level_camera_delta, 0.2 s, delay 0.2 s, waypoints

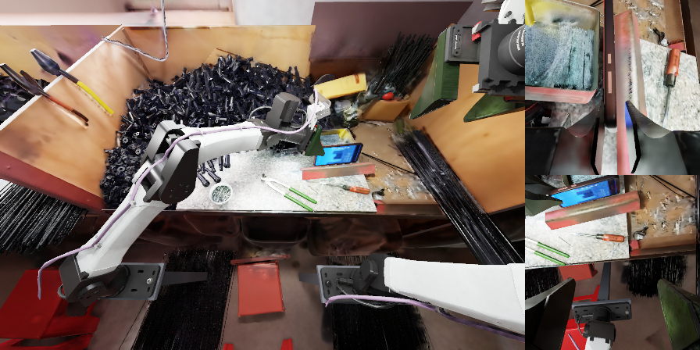R 320 191 245, 6 86 50, 99 -1 -12, 87. L 197 437 362, 96 29 -1, 8 -31 -95, 20. Camera 505, -1 86 52, 100 1 0

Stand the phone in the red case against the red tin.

R500500501500500500501 L498501509500500501499
